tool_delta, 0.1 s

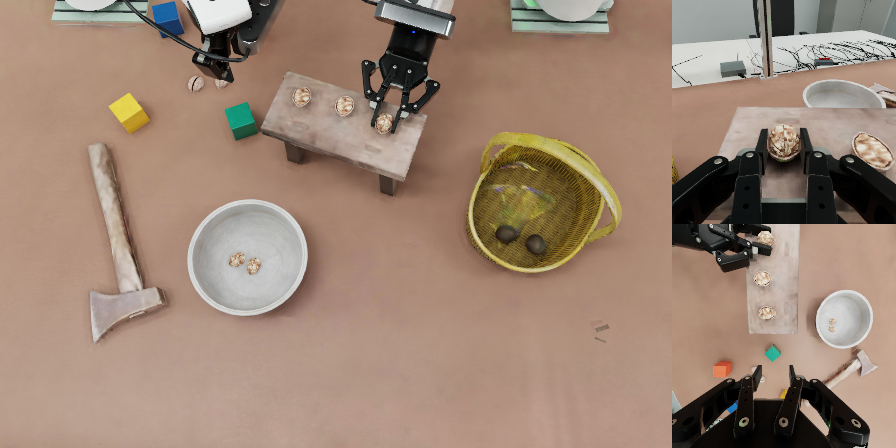R -167 748 510, 1 100 -3, -36 -2 -93, 49. L 76 825 446, -33 28 -90, -94 0 34, 32. Camera 1033, -1 95 31, 100 1 0

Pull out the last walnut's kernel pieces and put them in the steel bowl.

R597506500502499498499 L497501500499499500468
